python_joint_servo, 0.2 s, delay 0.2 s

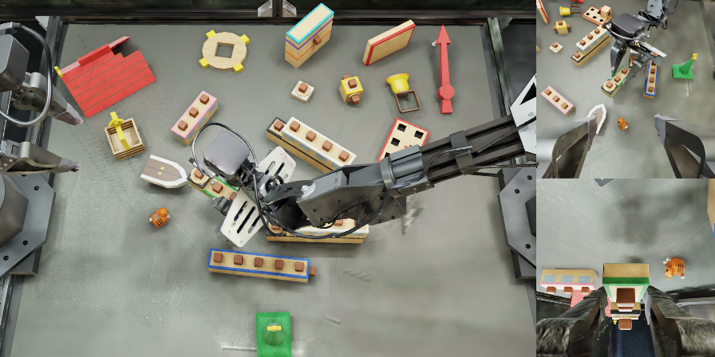R joints 7 25 9 -59 33 84, 24 83 79, 37 59 -71, -85 53 -1, 31. L joints 0 -58 45 1 59 -2, 12 250 279, 0 -71 -70, -100 -7 7, 54. Camera -267 12 839, 38 0 -92, 1 -100 0
right.servo_j([0.127, 0.435, 0.161, -1.027, 0.581, 1.460])
right.gripper.move(0.031)
left.servo_j([0.007, -1.017, 0.778, 0.017, 1.037, -0.041])
left.gripper.move(0.054)

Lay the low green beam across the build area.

right.servo_j([0.105, 0.377, 0.140, -0.920, 0.628, 1.283])
right.gripper.move(0.000)
